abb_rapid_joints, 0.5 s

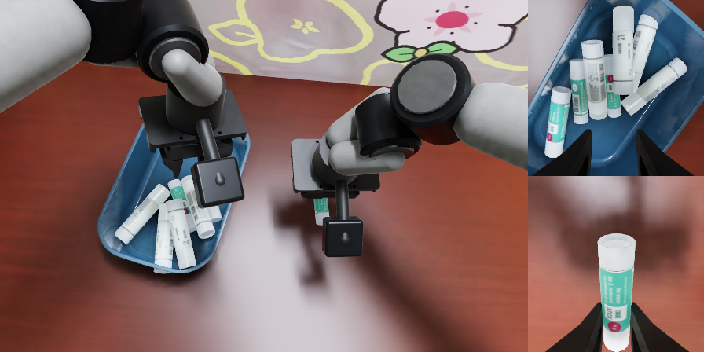R joints -64 35 -78 -80 -49 -38 -48, 448 -125 67, 10 1 -100, 6 100 1, 18. L joints -71 14 -74 -59 -16 -40 -84, 458 49 140, -18 18 -97, -20 96 21, 29. Camera 232 3 601, 41 -9 -91, -10 -99 5
T_ROB_R: MoveAbsJ [-63.6,35.0,-78.4,-79.7,-48.8,-37.7,-48.3], vmax, fine, tool0;
T_ROB_R: g_MoveTo 17.7;
T_ROB_L: MoveAbsJ [-70.8,13.9,-74.1,-58.8,-15.8,-40.0,-84.3], vmax, fine, tool0;
T_ROB_L: g_MoveTo 28.8;

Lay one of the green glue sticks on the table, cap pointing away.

T_ROB_R: MoveAbsJ [-62.2,33.9,-78.4,-77.9,-51.6,-39.0,-46.5], vmax, fine, tool0;
T_ROB_R: g_MoveTo 10.7;
T_ROB_L: MoveAbsJ [-70.7,10.3,-76.4,-53.2,-15.2,-41.9,-81.9], vmax, fine, tool0;
T_ROB_L: g_MoveTo 29.6;
